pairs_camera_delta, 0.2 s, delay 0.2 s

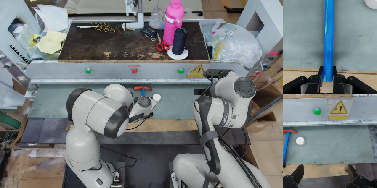R 331 -4 880, 3 5 100, 100 2 -3, 88. L 13 165 1224, -1 35 94, 100 0 1, 21. Camera 1203, -2 -51 -86

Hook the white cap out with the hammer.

R: grip=+1 | L: position x=-47 y=-49 z=+32 rotation rx=+0.0 ry=-0.1 rz=-2.5 grip=-21
